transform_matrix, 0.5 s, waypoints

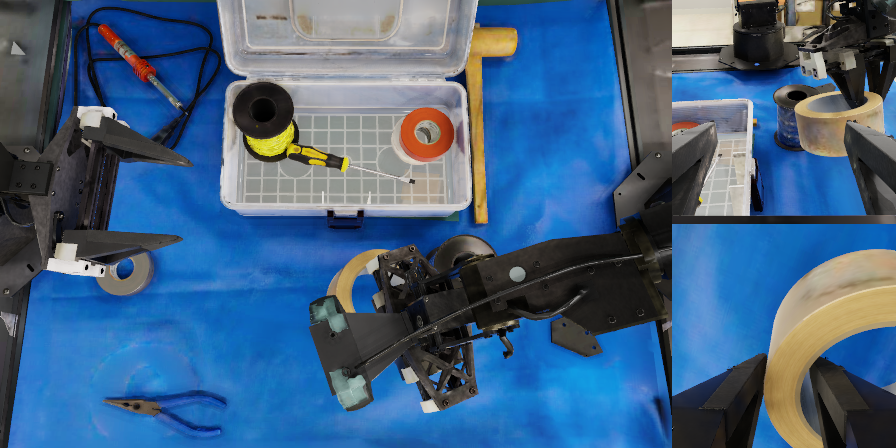R -149 -55 119, -17 24 -96, 93 35 -8, 21. L -23 160 237, -7 -100 -2, -100 7 -1, 63. Camera -140 10 678, 21 0 -98, 1 -100 0
right matrix: -0.319 0.933 -0.168 -0.149 0.906 0.353 0.236 -0.055 0.279 -0.076 -0.957 0.119; gripper: 0.021
left matrix: -0.010 -0.997 -0.070 -0.023 -0.019 0.071 -0.997 0.160 1.000 -0.009 -0.020 0.237; gripper: 0.063

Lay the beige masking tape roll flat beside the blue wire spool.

right matrix: -0.339 0.939 -0.051 -0.154 0.941 0.338 -0.019 -0.056 -0.001 -0.055 -0.998 0.070; gripper: 0.000
left matrix: -0.005 -0.998 -0.066 -0.023 -0.017 0.066 -0.998 0.159 1.000 -0.004 -0.017 0.238
